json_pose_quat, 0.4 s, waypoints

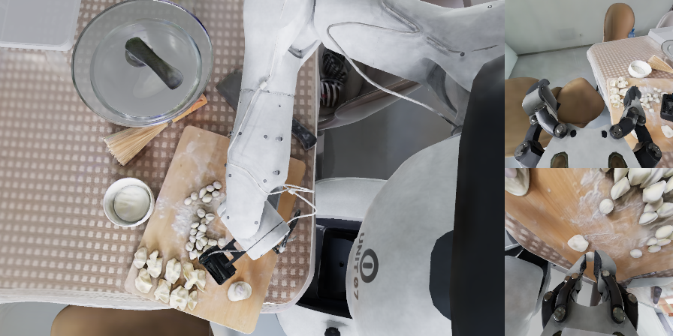R 258 -47 34, 0 -1 -100, 76 -65 1, 13. L 357 247 209, 96 -14 -24, -15 -99 0, 120. Camera 252 6 910, 3 -20 -98, -99 -15 0
{"right": {"position": [0.258, -0.047, 0.034], "rotation": [0.003, 0.910, 0.416, 0.000], "gripper": 0.013}, "left": {"position": [0.357, 0.247, 0.209], "rotation": [0.045, 0.786, -0.059, 0.613], "gripper": 0.120}}

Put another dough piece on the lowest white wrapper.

{"right": {"position": [0.248, -0.026, 0.017], "rotation": [-0.001, 0.898, 0.439, 0.003], "gripper": 0.014}}
